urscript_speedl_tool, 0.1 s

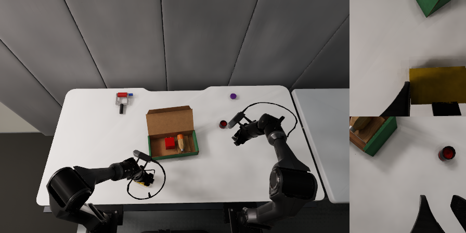R 293 874 392, -24 94 24, 69 0 72, 38. L -143 977 229, 6 99 12, 91 0 -41, 69. Camera 1025, 1 87 49, 100 -1 0

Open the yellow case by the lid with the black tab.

speedl(in_tool([0.000, 0.000, 0.000, 0.00, 0.00, 0.00]), a=5) # right
rq_move(159) # right
speedl(in_tool([-0.004, -0.001, -0.001, 0.01, -0.16, 0.01]), a=5) # left
rq_move(96) # left
